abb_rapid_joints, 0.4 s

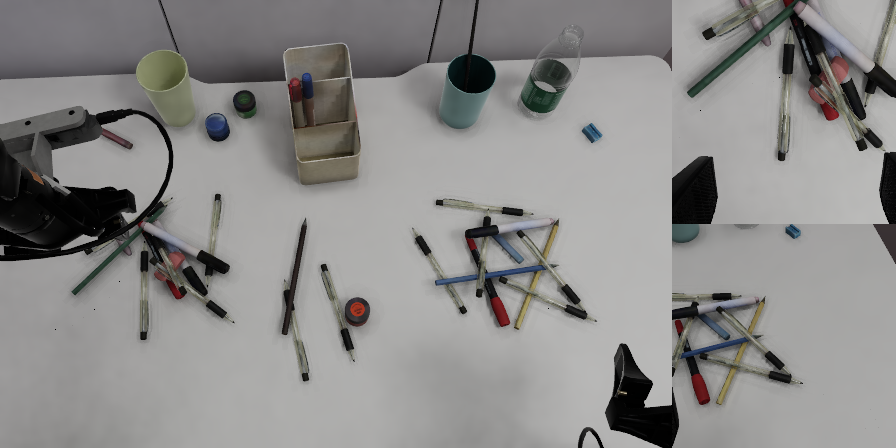R joints -10 1 -27 -2 63 -1, 113 -327 245, 80 -14 -58, -17 -99 0, 100. L joints -3 83 -62 -6 63 -10, 291 266 183, 12 -10 -99, 16 -98 12, 72. Camera 18 0 838, 39 -2 -92, -4 -100 0
T_ROB_R: MoveAbsJ [-9.7,1.0,-26.7,-2.0,63.1,-1.0], vmax, fine, tool0;
T_ROB_R: g_MoveTo 99.8;
T_ROB_L: MoveAbsJ [-3.4,82.6,-61.7,-6.0,63.4,-9.8], vmax, fine, tool0;
T_ROB_L: g_MoveTo 72.3;

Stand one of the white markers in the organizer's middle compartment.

T_ROB_L: MoveAbsJ [-2.9,97.6,-70.5,-9.0,62.1,-18.9], vmax, fine, tool0;
T_ROB_L: g_MoveTo 42.8;
